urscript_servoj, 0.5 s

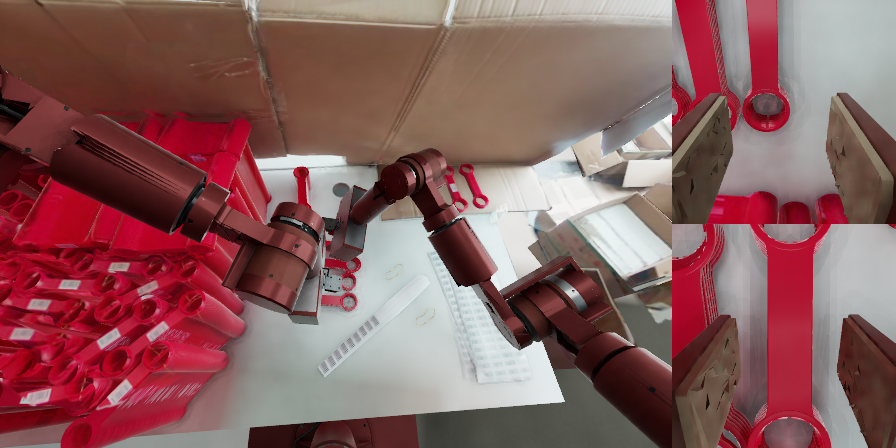R joints 153 -101 -119 -58 33 92 -45, 474 3 53, 6 37 -93, 98 -17 0, 34. L joints -24 103 26 -100 -99 60 -15, 329 40 124, 0 0 -100, -100 7 0, 33. Base. Head 0 62. Camera 179 -1 688, 47 -1 -88, 0 -100 1
servoj([2.6720, -1.7620, -2.0833, -1.0117, 0.5808, 1.6142, -0.7814]) # right
rq_move(137) # right
servoj([-0.4207, 1.8058, 0.4461, -1.7458, -1.7245, 1.0539, -0.2531]) # left
rq_move(142) # left
set_base([0.000, 0.000, 0.0000])
set_head([0.0002, 1.0815])

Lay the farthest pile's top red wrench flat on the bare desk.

servoj([2.6595, -1.7620, -2.0914, -0.9628, 0.5806, 1.5588, -0.8059]) # right
rq_move(165) # right
rq_move(143) # left
set_base([0.000, 0.000, -0.0006])
